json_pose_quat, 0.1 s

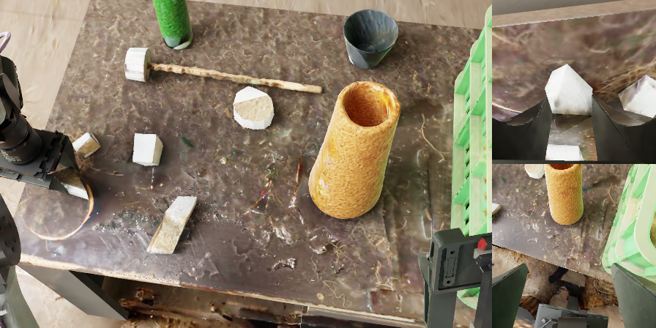R 153 -203 368, 85 15 -50, 18 -98 0, 87. L 380 319 18, 1 -1 -100, 97 -26 1, 38. Camera -3 -17 868, 44 4 -90, 2 -100 -3
{"right": {"position": [0.153, -0.203, 0.368], "rotation": [0.043, -0.864, -0.078, -0.496], "gripper": 0.087}, "left": {"position": [0.380, 0.319, 0.018], "rotation": [0.006, 0.793, 0.610, 0.000], "gripper": 0.038}}

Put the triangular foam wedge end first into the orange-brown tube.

{"left": {"position": [0.379, 0.316, 0.036], "rotation": [0.008, 0.796, 0.605, 0.005], "gripper": 0.000}}
